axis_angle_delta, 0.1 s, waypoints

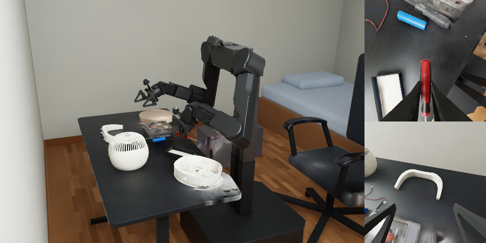R 416 -289 158, 88 22 -42, 25 -97 2, 99. L 282 45 71, 20 -37 -91, -88 -48 1, 17. Camera 908 1746 802, -32 -88 -34, -94 35 0

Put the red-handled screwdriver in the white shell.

right position: -1.0 -4.2 0.2; rotation: -0.36 0.46 0.81 6.2; gripper: 9.9
left position: 1.4 3.6 0.6; rotation: -0.12 -0.78 -0.62 0.4; gripper: 0.2
